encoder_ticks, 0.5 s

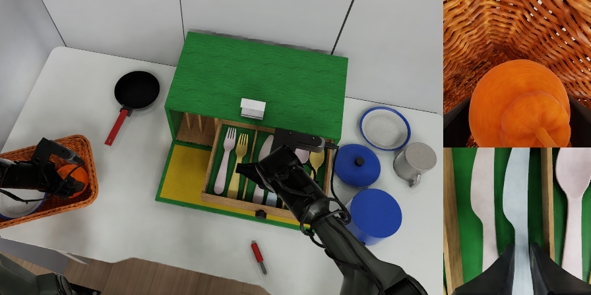R joints 41 100 -80 -17 63 49, 332 -104 183, 29 -5 -95, -6 -100 4, 14. L joints 41 100 -43 -45 40 92, 279 402 51, 33 -29 -90, -32 -93 18, 76. Camera 12 -48 990, 42 8 -91, 20 -98 0
2515,3183,1139,1858,2770,2602,14,2511,3183,1558,1541,2503,3096,76

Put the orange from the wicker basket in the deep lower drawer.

2515,3183,1139,1858,2770,2602,29,2511,3183,1558,1541,2503,3096,70
